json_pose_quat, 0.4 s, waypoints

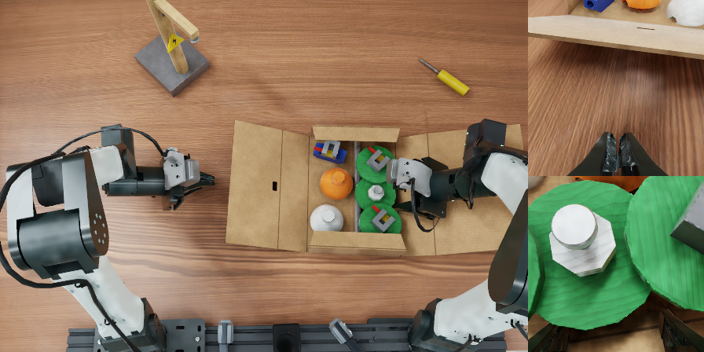R 272 -226 17, 12 59 -80, 98 -18 2, 58. L 297 151 38, 12 -88 -45, -99 -13 -2, 0. Camera 20 2 890, 32 4 -95, -1 -100 -5
{"right": {"position": [0.272, -0.226, 0.017], "rotation": [0.198, -0.726, -0.609, -0.250], "gripper": 0.058}, "left": {"position": [0.297, 0.151, 0.038], "rotation": [0.340, 0.637, -0.567, 0.397], "gripper": 0.000}}

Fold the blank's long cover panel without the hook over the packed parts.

{"right": {"position": [0.269, -0.234, 0.011], "rotation": [0.190, -0.739, -0.605, -0.226], "gripper": 0.057}, "left": {"position": [0.290, 0.145, 0.047], "rotation": [0.359, 0.633, -0.549, 0.410]}}
